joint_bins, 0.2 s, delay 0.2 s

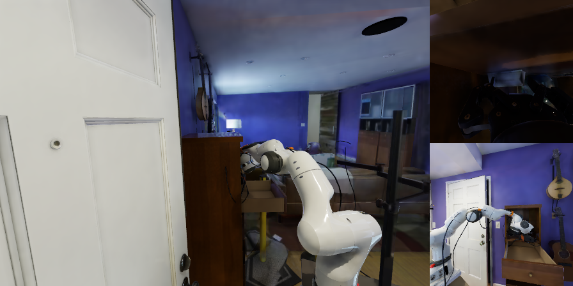R joints -54 46 5 -71 66 131 -99, 560 655 -361, -13 84 -53, -99 -15 1, 86. Camera -611 124 108, 89 43 -14, 43 -90 -4

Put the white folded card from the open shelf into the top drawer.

128 127 128 127 129 129 127 255
